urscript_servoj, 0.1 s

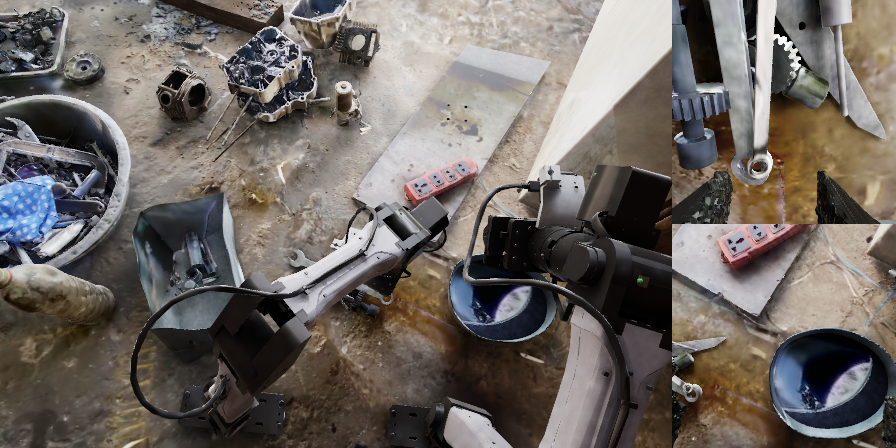R joints -13 77 100 -83 -7 -12, 280 -243 324, 51 1 -86, 1 -100 0, 94. L joints -45 113 92 -68 0 -109, 268 -66 95, 1 -1 -100, 90 -44 1, 41. Camera 48 15 865, 39 2 -92, 8 -100 1
servoj([-0.2268, 1.3408, 1.7422, -1.4508, -0.1209, -0.2151]) # right
rq_move(0) # right
servoj([-0.7838, 1.9740, 1.6133, -1.1912, -0.0030, -1.9100]) # left
rq_move(143) # left

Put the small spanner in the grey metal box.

servoj([-0.7844, 1.9711, 1.6043, -1.2072, -0.0023, -1.9108]) # left
rq_move(146) # left
